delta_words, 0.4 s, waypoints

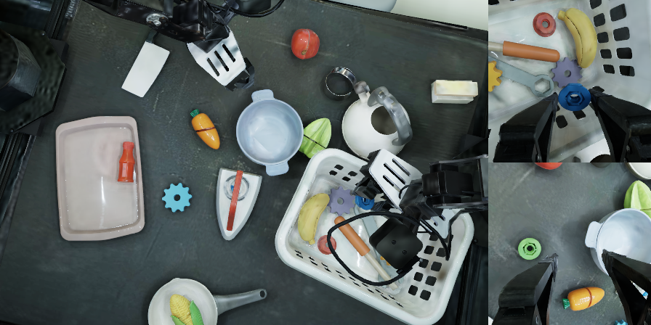R 1 650 260, 48 88 -3, 47 -29 -83, 47. L 204 655 47, -39 92 -5, -75 -28 60, 33. Camera 753, 1 99 16, 100 -1 0

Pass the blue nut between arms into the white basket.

R left 8 down 18 away 17 tipaway 2 cw 1 tipleft 10 close 1 L right 6 down 15 near 4 tipaway 2 ccw 5 tipright 8 close 3
